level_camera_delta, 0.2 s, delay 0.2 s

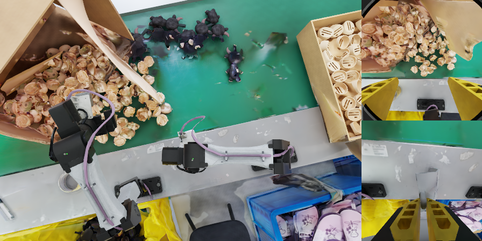R 47 956 11, 6 100 -1, 95 -5 30, 8. L -288 788 134, -12 88 45, 98 2 22, 94. Camera 1094, 0 99 16, 100 0 0

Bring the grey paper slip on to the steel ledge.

R514555503501503505492
